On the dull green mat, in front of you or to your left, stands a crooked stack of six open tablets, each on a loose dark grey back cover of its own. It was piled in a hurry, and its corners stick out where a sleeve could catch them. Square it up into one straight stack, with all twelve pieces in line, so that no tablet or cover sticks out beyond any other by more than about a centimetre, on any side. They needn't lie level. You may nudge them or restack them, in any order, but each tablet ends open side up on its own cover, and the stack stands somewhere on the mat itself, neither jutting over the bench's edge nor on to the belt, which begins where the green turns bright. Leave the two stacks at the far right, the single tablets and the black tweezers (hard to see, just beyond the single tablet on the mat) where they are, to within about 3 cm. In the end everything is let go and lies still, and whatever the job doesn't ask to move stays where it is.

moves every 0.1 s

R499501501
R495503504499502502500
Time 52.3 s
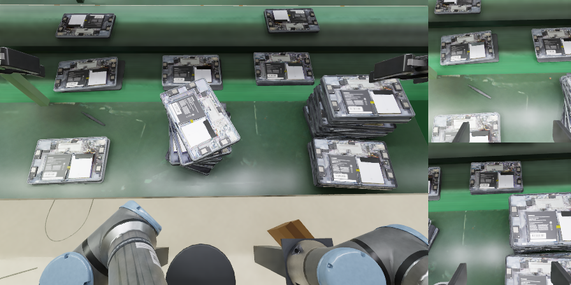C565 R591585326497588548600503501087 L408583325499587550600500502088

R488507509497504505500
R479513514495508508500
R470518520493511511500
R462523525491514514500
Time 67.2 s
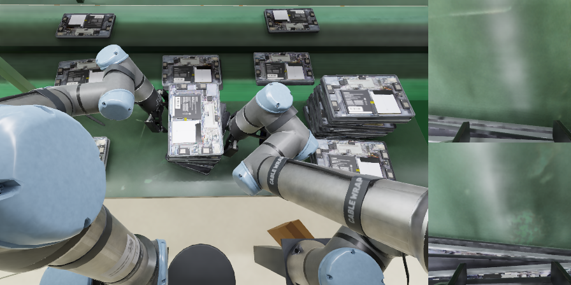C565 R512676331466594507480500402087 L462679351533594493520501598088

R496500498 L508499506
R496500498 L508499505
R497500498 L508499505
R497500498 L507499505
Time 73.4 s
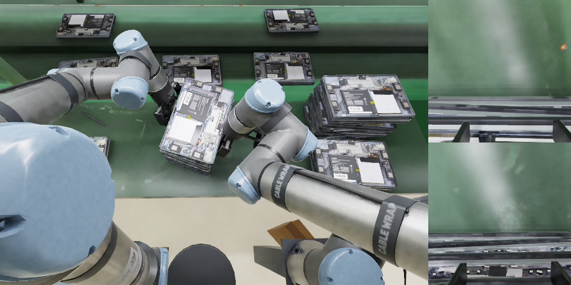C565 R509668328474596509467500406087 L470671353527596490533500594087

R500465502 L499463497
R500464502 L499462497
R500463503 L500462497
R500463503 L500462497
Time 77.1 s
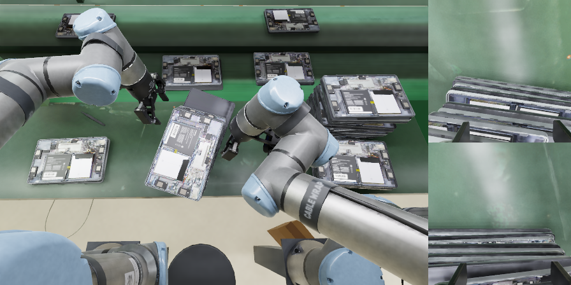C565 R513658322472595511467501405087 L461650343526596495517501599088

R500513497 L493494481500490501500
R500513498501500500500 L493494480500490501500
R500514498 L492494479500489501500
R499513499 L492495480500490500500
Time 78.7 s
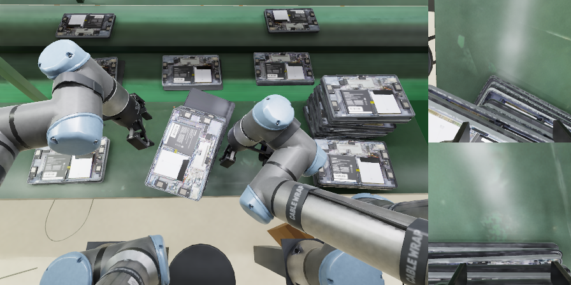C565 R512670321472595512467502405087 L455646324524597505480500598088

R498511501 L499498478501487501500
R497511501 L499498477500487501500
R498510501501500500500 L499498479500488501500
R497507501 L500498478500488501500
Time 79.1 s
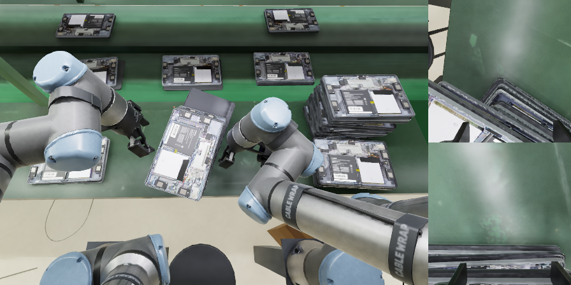C565 R511673321472595512468502405087 L455646318523597508470500595088

R496505502 L500498477500488501500
R495503502 L500498477501487501500
R494502502 L501498476501486501500
R494501503 L501498478501487501500
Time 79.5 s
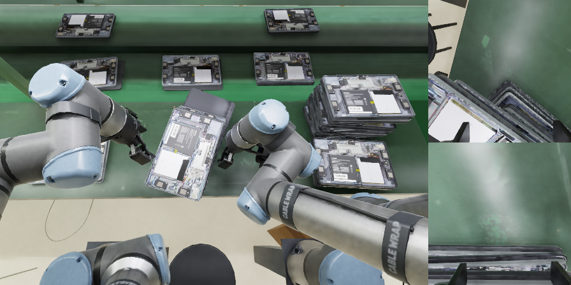C565 R511674321472595512468503405087 L455646313521597510460499592088

R493500503 L501499478501487501500
R493500503 L501499477501487501500
R493499503 L502499476500487501500
R493499503 L502499476500486501500
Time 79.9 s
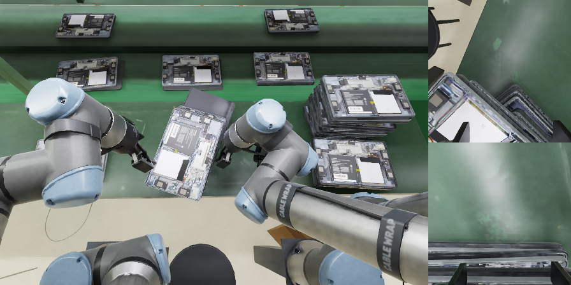C565 R509674322472595512468503405087 L455645308519597513450498587088

R494499503 L502499478500488501500
R495500503 L502499478500487501500
R496500502 L503499477501487501500
R497499502 L503499477501487501500
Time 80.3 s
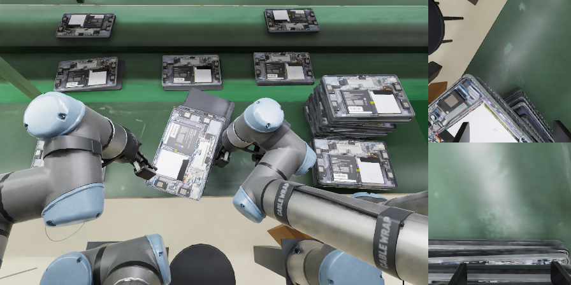C565 R508674322472595512468503405087 L456645302517597515441498581088

R497499501 L503499476501486501500
R497499501 L503499479501489501500
R500499500 L504500479500489501500
R502498500 L505500479500489501500
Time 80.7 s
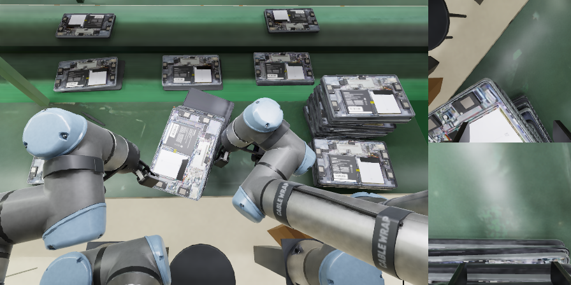C565 R508674322472595512468503405087 L457645297514597517433497574088

R504497499 L507501478500488501500
R506497498 L508501477500487501500
R507497498 L507502479500488501500
R507497498501501499500 L508502479500488501500
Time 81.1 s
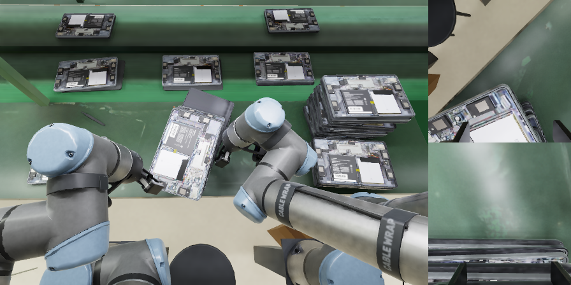C565 R509673322472595513468503405087 L458645292511598518426496567088

R506496499 L508502479500489501500
R505495499502501499500 L509503478501488501500
R504494499 L509503478501488501500
R504494499502500499500 L509503478501488501500
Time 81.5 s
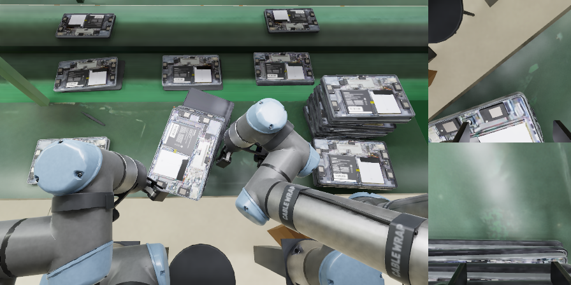C565 R510672322472595514467504406087 L460646288509598519420496560088

R503494499 L510503478500488501500
R503494499502500499500 L510503478500488501500
R503494499 L511504478500488501500
R503494499502500499500 L511504478500488501500
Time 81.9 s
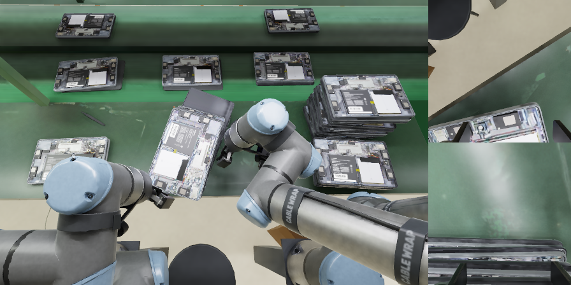C565 R510670322473595515467506406087 L462647283506598520414495551088

R502495500 L509504481500489501500
R500496500 L510504481501489501500
R498497501 L510505481501488501500
R496497502 L511506481501487501500
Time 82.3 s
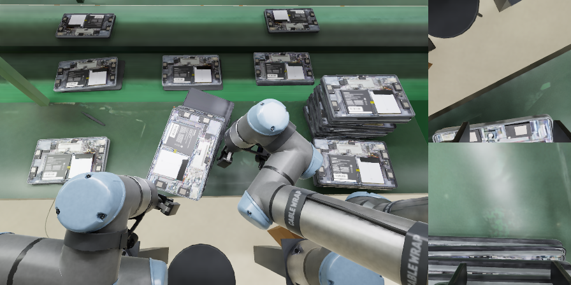C565 R510669322474595516467507406087 L465648277503598521409494542088

R496498502 L509505485501490501500
R495498502 L509509489501491501500
R495499502 L508514492500492500500
R494499503 L507517495501493500500
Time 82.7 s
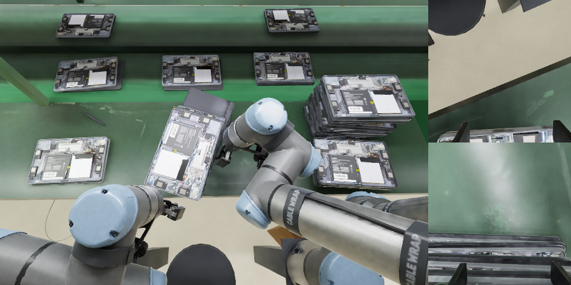C565 R509669322474595516467507406087 L467650274500598522406493534088

R495499502501500500500 L506515496500495500500
R496499502 L505515497501496500500
R497499502 L504515498501496500500
R497499502 L503515499501497500500
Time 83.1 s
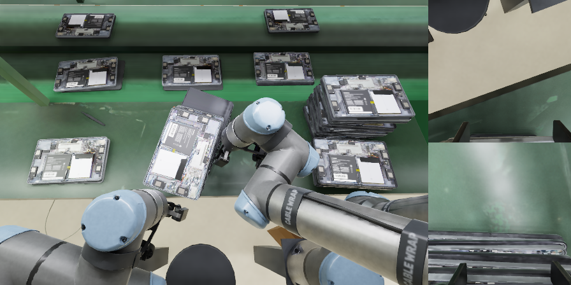C565 R508669322474595517467508406087 L468654274500597522405493530088

R498499502 L503515499501497500500
R498499501 L503514499
R498499501 L502511499
R501499501 L502510500
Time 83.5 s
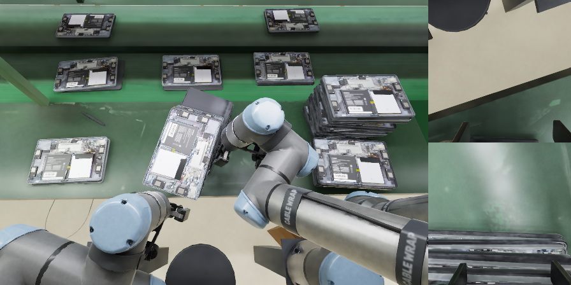C565 R508669322474595517467508406087 L469657274499597523404493528088

R502499501 L501509500
R504498501499500500500 L501509501
R505498502 L501509501501500500500
R506498501 L501508502
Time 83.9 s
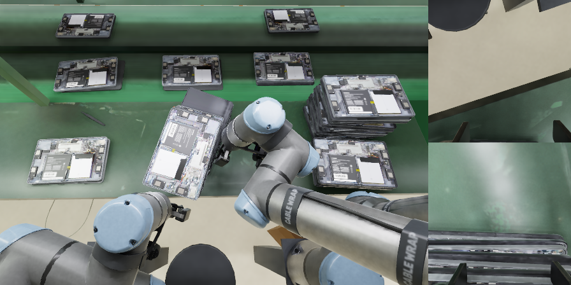C565 R509669323474595517467507406087 L469659274499597523404493527088

R505498501 L501506501
R505498501 L501505501
R505498501 L501504501
R505499501 L501504501
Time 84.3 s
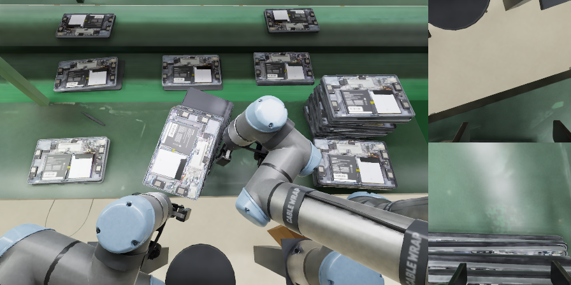C565 R510668323474595516467507406087 L469660274499597524404492527088

R506499501499500499500 L501503501
R506499501 L501503501
R506499501 L501503501
R505498501 L501503501
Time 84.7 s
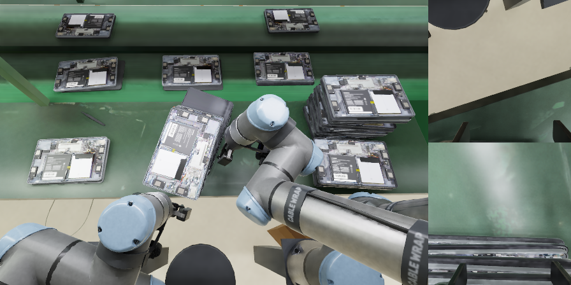C565 R511668323474595516467507406087 L469661275499597524404492527088

R505498501 L501503501
R505499501 L501502501
R504499501499500500500 L501502501
R505499501 L501502501501500500500
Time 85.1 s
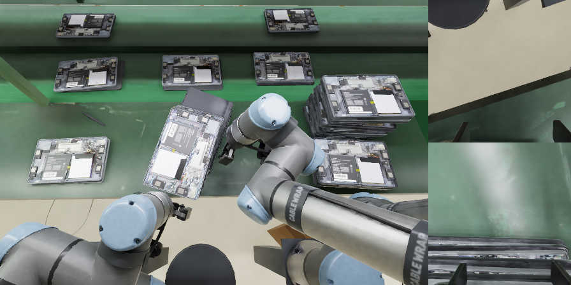C565 R512668323474595515467506406087 L469661275499597524404492527088

R505499501 L501502501
R505498501 L501503501
R504498501 L501502501
R503499501
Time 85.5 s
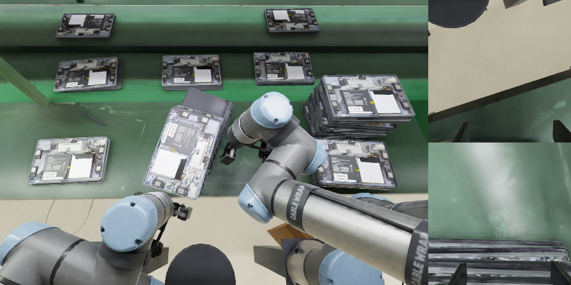C565 R513668323475596515467506406087 L469662275499597525404492527088

R502499501
hold
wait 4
R502500505 L501500504
R504500511499499500500 L503500507
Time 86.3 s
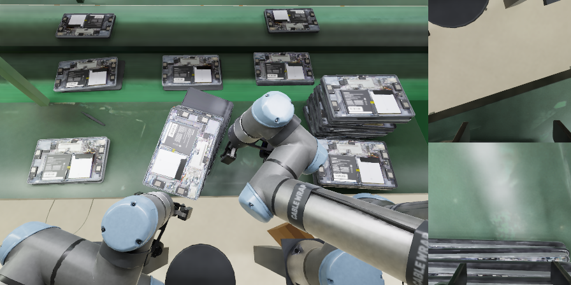C565 R513667324474596515467506406087 L470662275499597525404492527088

R506501516 L504500511
R505501515 L504499511501500500500
R506501517498498501500 L505499513
R507501518 L505498513
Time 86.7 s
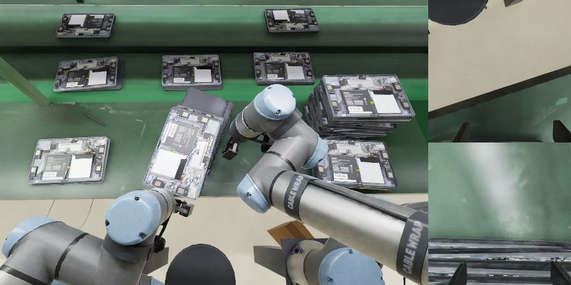C565 R515667327474596513468505405087 L470662278499597525404492527088

R507501520498497501500 L506498514
R507501518 L505498512
R507502518499497500500 L505498513
R507502519499496500500 L505498513
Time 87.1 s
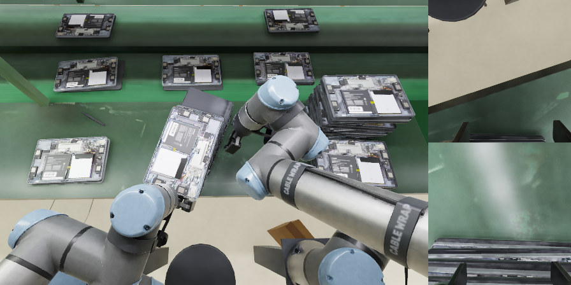C565 R516667332473596512470503405087 L472662281499597525404492527088

R508502520499496500500 L505498514
R506501517500497500500 L505498512
R507501518500495500500 L505498512
R508501518500494500500 L504498511
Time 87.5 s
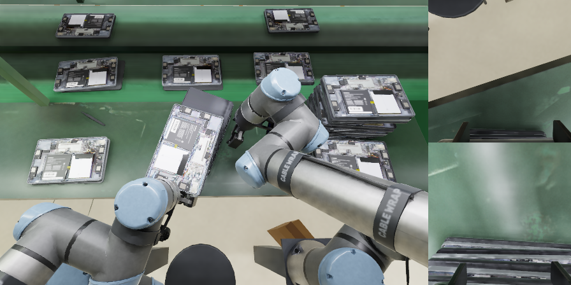C565 R518667336473596511474503404087 L473662283499597525404492527088

R509501520500492500500 L504498511
R508501517500492500500 L504498509
R509501517500491500500 L503498508
R509502518500490500500 L503498506
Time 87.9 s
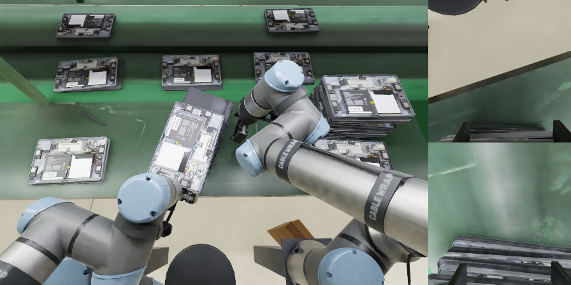C565 R520667341472596509480503402087 L474662285499597525404492527088

R510502519500488500500 L502498505
R509502516500490500500 L502498504
R509501517499489500500 L500499501
R510501517499488500500 L499499497
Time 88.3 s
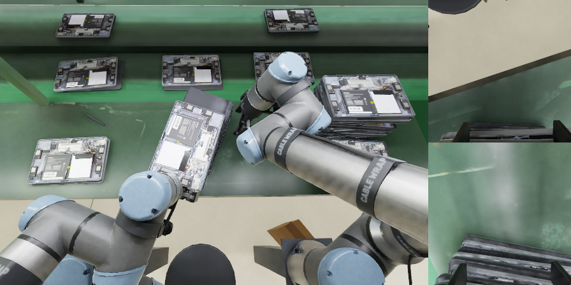C565 R522668345471596506489503401087 L474662286499597525404492527088

R510501519499486500500 L498500495500500499500
R509501516500488500500 L498500494
R509502517500487500500 L498505495
R509502518500487500500 L499509497500499498500
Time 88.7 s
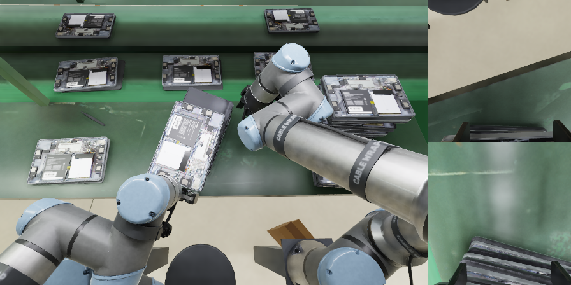C565 R524667349471596503500503400087 L474662285499597525404492527088

R509502519500485500500 L499513498
R507501516500488500500 L500511500
R506501517500487500500 L500512500
R504502518500486500500 L499513500
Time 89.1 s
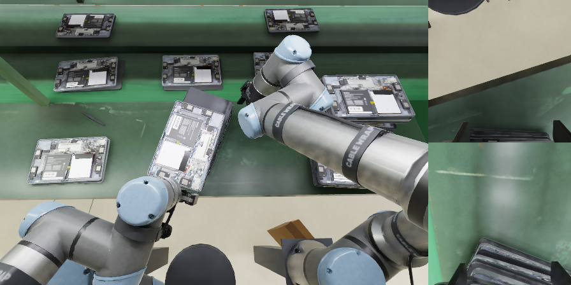C565 R526667354470595500511503401087 L473665285500597525404494526088

R503502521500484500500 L499515500
R502502518500486500500 L499513500500500499500
R501502519500485500500 L500509503
R500502520500484500500 L500505505
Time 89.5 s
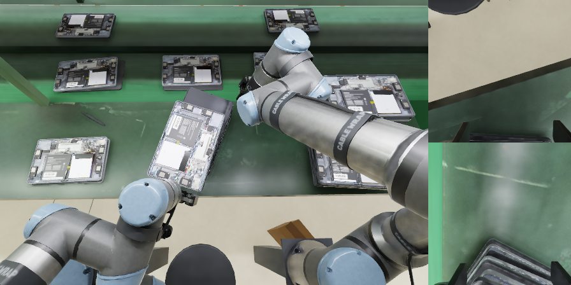C565 R527668358471595496523503403087 L473668285501597525404494526088

R499502521500483500500 L500502506
R499502519500485500500 L500501506
R498503519499483500500 L501500509500501500500
R496503520499482500500 L502499511500502500500
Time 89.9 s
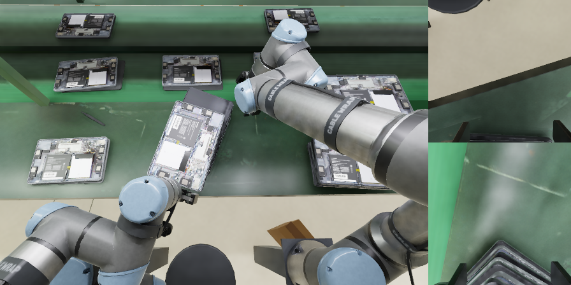C565 R526668363471595492536503407087 L473669286501597525404494527088

R496503520499481500500 L502498513
R492503519500479500500 L502498516500503500500
R489503518500477500500 L503498518500503500500
R489503514500480500500 L502498516
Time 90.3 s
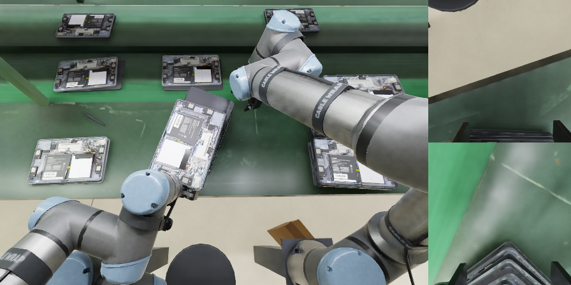C565 R525668368473595487551503414087 L474668289501597524404494529088

R486503513500480500500 L503498517501503500500
R484503512500480500500 L503498517
R484503511500482500500 L503498516501502501500
R482503512501481500500 L503498516501502501500
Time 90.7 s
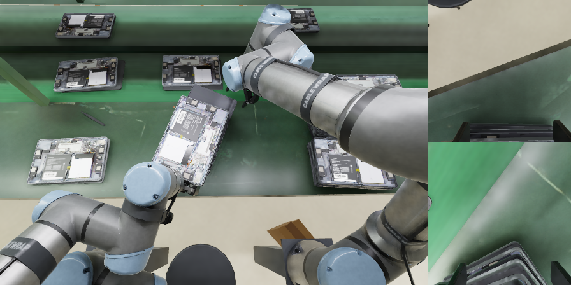C565 R522668371475595484563504423087 L474668292502597525405494531088

R481503512501481501500 L503497516
R482503511501482501500 L503498516501502501500
R481503511500481501500 L504498516
R480504510500481501500 L505498517
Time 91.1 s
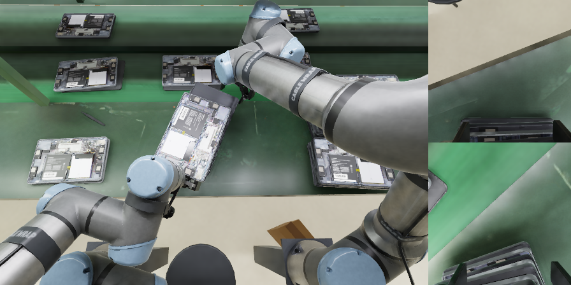C565 R518669374477595481574505433087 L475668296501597525406493532088

R481504509500482500500 L505498516
R480504508500483500500 L505498516
R479504506500483500500 L505498516
R479503505500484501500 L505499515
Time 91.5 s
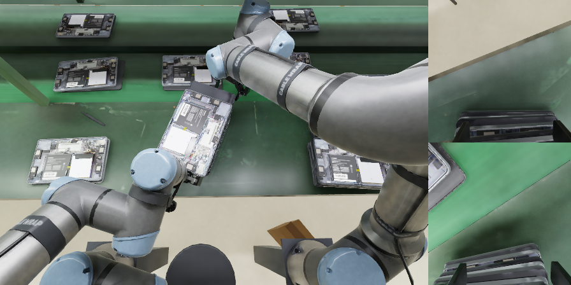C565 R513669376479595478583505445087 L476668299501597525406493532088

R478504504501484501500 L505499516
R477504503501484501500 L506499516501500501500
R478504502501486501500 L505499516
R477504501500486501500 L506499517
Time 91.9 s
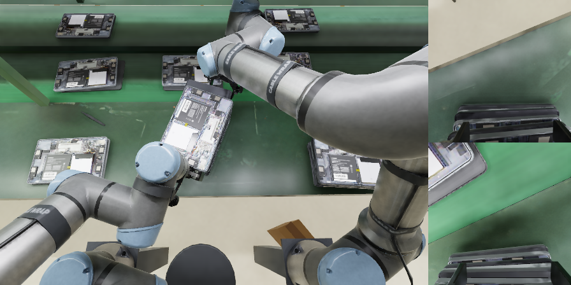C565 R508670377482595476590506456087 L477668303501597525406492533088

R477504500500487501500 L505499519
R481504498500490500500 L505499520
R485504496500493500500 L505499520
R489503495500496500500 L504499517
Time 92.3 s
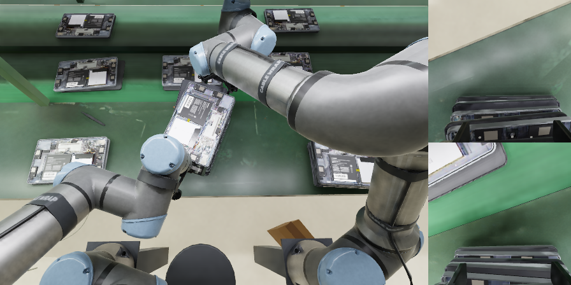C565 R504670377483595475593507465087 L478668307500597525406492533088

R492503494 L503498514
R494503495 L500499505
R496503495 L498501496501500498500
R497503496 L497501494
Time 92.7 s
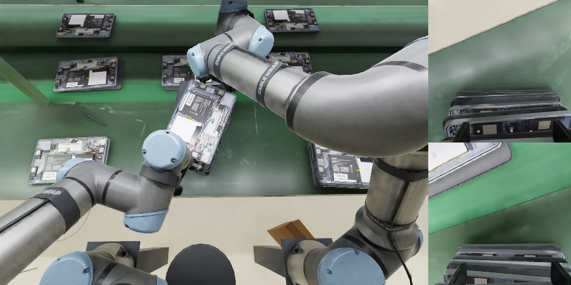C565 R502670376484595475594507467087 L479668309500597526406492533088

R498502496 L497506492501500496500
R498501497 L498510493501500494500
R498501497 L498515495501500493500
R498501497 L499519497501500492500
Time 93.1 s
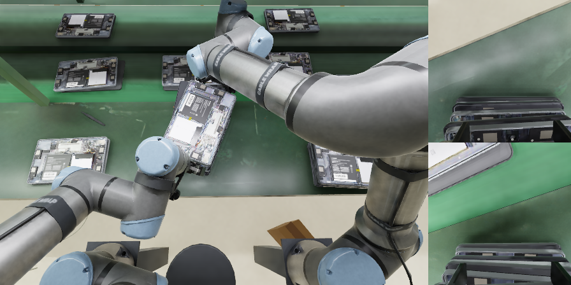C565 R502671376484595474594507467087 L478670307504596526406495533088

R499501498 L499516498501500493500
L499517498500500493500
R500500499 L499517499500500494500
R500500499 L501514503500500495500
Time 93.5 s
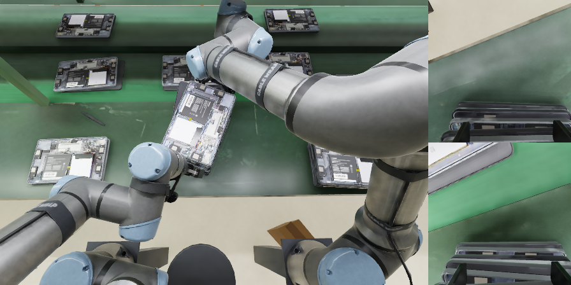C565 R502671375484595474594507467087 L478675306510596527406501533088

R500500499 L503511508500500497500
R499500497 L503507508
R498500495 L502504507
R497500493 L501501506
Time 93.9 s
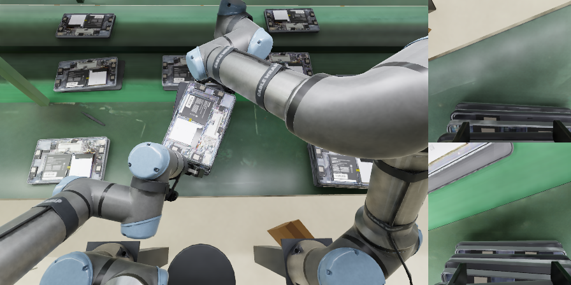C565 R501671375484595474594507467087 L479677307512596526406503533088

R497500492 L501500504
R497500492 L500500503
R498500493 L500499503
R500498501 L498496498
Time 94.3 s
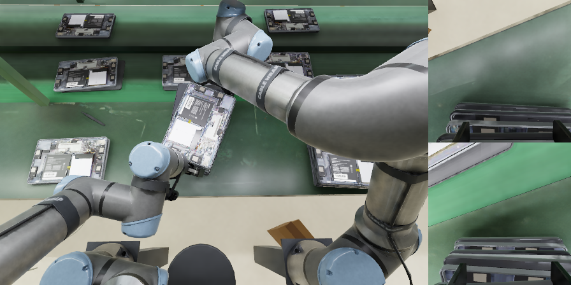C565 R501671373484595474594507467087 L479677308512596526406503533088

R503496507499500499500 L497494493
R505494513499500498500 L495492489
R505484514 L495483488
R506477513499500497500 L496475490
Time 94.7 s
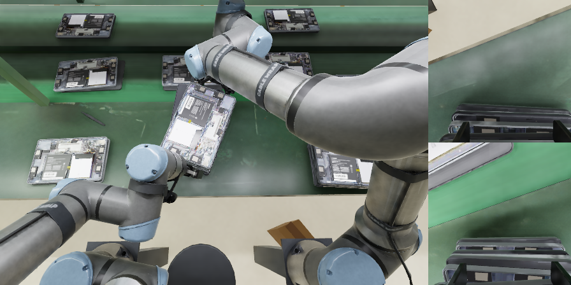C565 R501669374485595474594506467087 L478675306512596526406503533088

R504466510500500496500 L497463493
R504457508500500496500 L498453496500500501500
R503447506500500496500 L498442497
R502438505500500497500 L498435498500500502500
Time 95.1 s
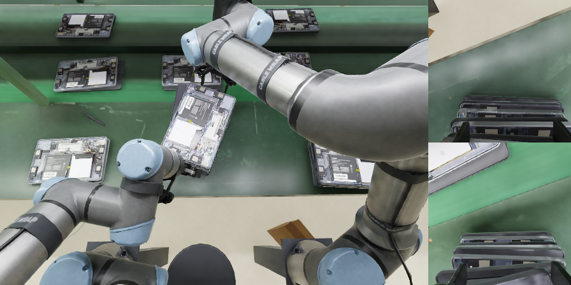C565 R502662376487596473594503467087 L477667304512596526406502533088

R501430504500500497500 L498426498
R501424504500500497500 L498420498500500503500
R501440503 L499436498
R501457502 L499455498
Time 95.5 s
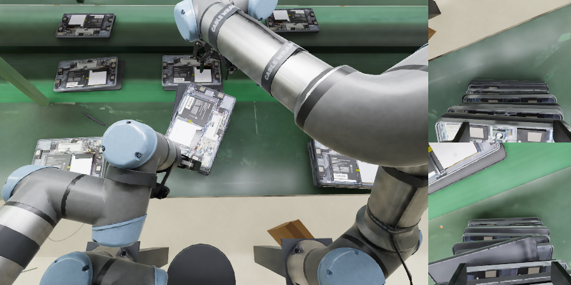C565 R502645377490596473594501467087 L477650304510596526406501533088

R501475501 L499473499
R501487501 L500486499
R501493501 L500492500
R501497501 L500496500
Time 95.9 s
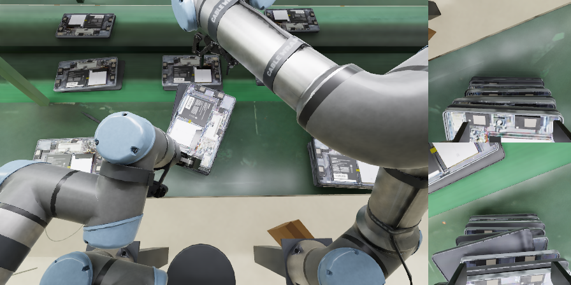C565 R502639377491596473594500467087 L477644304509596526406500533088

R500499501 L500497500
hold
hold
R500502500
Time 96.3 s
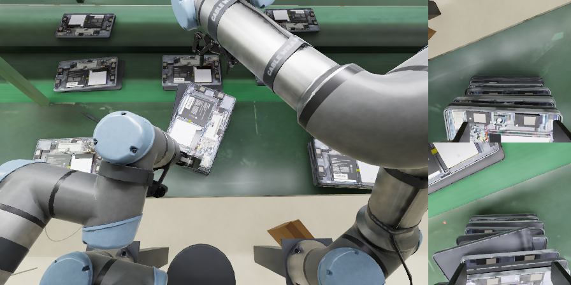C565 R502639377491596473594500467087 L477643304509596526406500533088

R500502500
R500502500
R500502500
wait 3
R496505502501498501500 L501506499
R493509503501496501500 L502510498500500501500
